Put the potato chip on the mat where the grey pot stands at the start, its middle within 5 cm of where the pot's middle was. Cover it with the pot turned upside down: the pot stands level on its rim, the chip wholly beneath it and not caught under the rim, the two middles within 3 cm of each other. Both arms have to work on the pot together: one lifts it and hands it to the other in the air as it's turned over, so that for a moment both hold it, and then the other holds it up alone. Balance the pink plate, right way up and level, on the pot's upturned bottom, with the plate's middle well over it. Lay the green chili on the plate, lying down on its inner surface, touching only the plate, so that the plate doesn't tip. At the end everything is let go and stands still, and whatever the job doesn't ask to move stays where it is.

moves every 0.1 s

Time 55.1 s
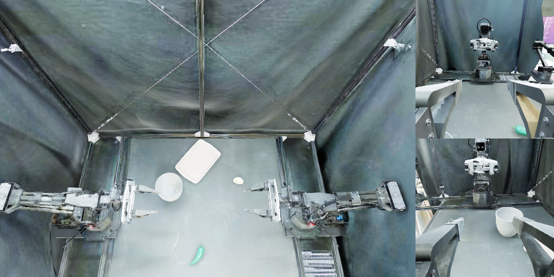C563 R535736309400498499499501600063 L456738309600499501499504600063

R505508507501503499500 L495509505500498504478
R509517515503505498500 L490517509500497507478
R513524523504508497500 L488524513500495510488
R515528528504510497500 L487527515500494512500
R516529528505510497500 L487528516499494513500
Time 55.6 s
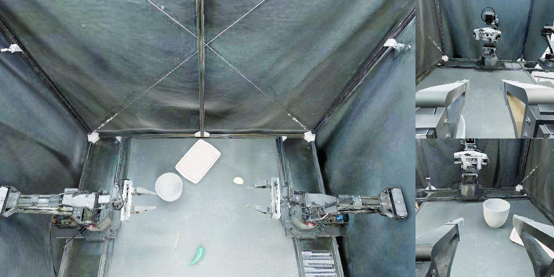C563 R539745316400502508508495600063 L451747312599512506494502600042

R511520519503507498500 L491520512499496510500
R511521519503507497500 L493517510499496510500
R512525521503508495500 L494519509499496511500
R515529526503511494500 L494520511499496513500
R511521520502508495500 L496512509499497509500
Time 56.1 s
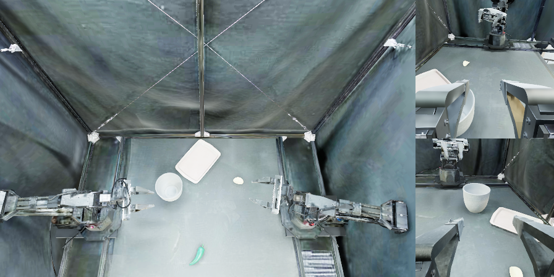C563 R545756326402508521520489597063 L448757316595530511488501599042

R510522518501507494500 L498509508498497509500
R511526521500508492500 L500509507498497510500
R513532526500510490500 L500511508498497512500
R509523519500507493500 L501504506499497508500
R508524518498506492500 L502504506499497509500
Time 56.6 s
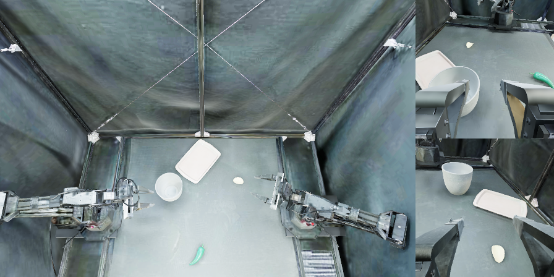C563 R549766334407518531528484595063 L446764319588546513484501599042

R509529519496507489500 L503507506499498511500
R510530522496508488500 L504508505499499512500
R510533521494506486500 L505509505498498514500
R509535522491505485500 L505511506497498516500
R507526519493504488500 L505506505498498512500
